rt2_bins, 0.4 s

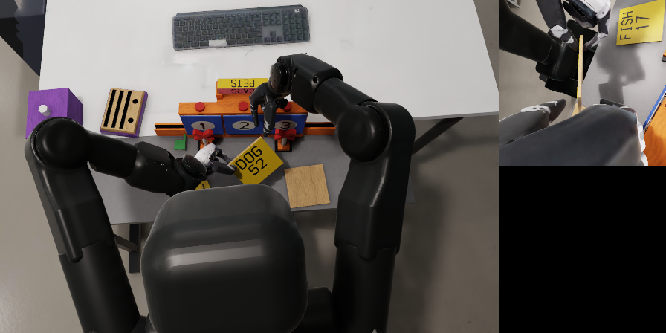R 441 -52 225, -63 19 -75, 75 41 -53, 40, tips -22 86 168, -23 144 176, -27 102 120, -46 104 116, -64 103 111. L 368 10 174, -7 -76 -65, 76 39 -53, 4, tips -5 99 162, -4 129 171, 7 100 122, 26 105 118, 44 108 116. Camera 55 -34 1146, 31 1 -95, -2 -100 -2

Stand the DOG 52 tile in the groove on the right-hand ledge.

0 128 128 128 128 128 128 150 128 128 128 128 128 128 128 128 128 128 128 128 128 128 128 128 129 127 129 128 129 255 128 128 128 128 128 128 128 128 128 128 128 128 128 128 128
